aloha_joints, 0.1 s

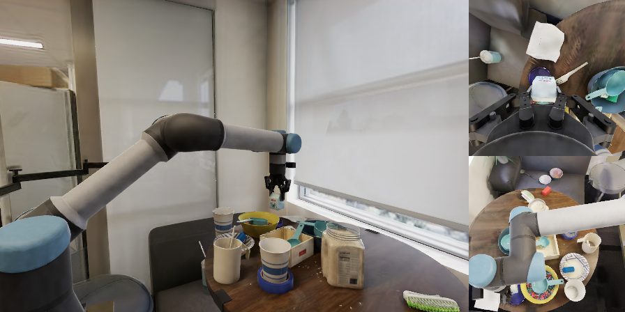R joints -169 -36 42 -95 -90 -4, 792 286 137, -2 0 -100, 26 -97 0, 48. Camera 161 -549 409, 44 89 -8, 90 -44 -1
[-2.955, -0.627, 0.727, -1.658, -1.569, -0.073, 0.56]

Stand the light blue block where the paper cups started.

[-3.017, -0.764, 0.907, -1.713, -1.569, -0.136, 0.09]
